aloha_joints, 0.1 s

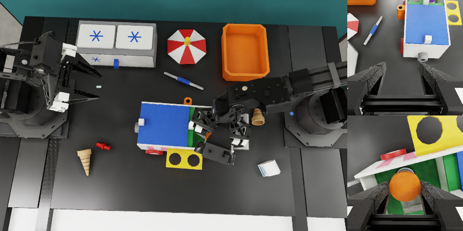R joints 9 4 19 15 62 -70, -103 -102 115, -25 7 -96, 30 95 -1, 42. L joints 0 -54 56 0 34 0, -1 206 232, -1 -82 -58, -100 1 0, 49. Camera -219 13 791, 26 0 -97, 3 -100 1
[0.003, -0.942, 0.982, -0.007, 0.585, 0.007, 0.83, 0.150, 0.071, 0.339, 0.270, 1.085, -1.228, 0.71]

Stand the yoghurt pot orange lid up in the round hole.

[0.003, -0.942, 0.982, -0.007, 0.585, 0.007, 0.84, 0.151, 0.075, 0.365, 0.273, 1.062, -1.232, 0.00]
